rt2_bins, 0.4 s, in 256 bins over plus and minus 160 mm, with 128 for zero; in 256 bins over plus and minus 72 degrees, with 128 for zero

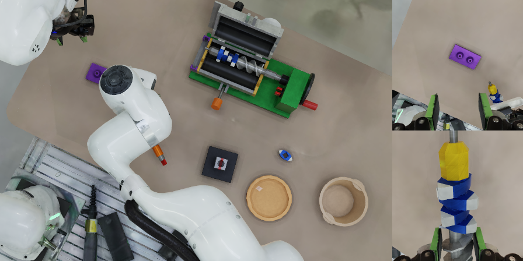R 355 205 66, -9 -12 -99, 81 -59 -1, 38. L 452 417 272, 0 0 -100, 53 -85 0, 50. Camera 275 16 1325, 10 5 -99, 44 -90 0

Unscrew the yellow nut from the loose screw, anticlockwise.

0 128 120 162 144 125 132 255 122 101 132 128 128 112 109
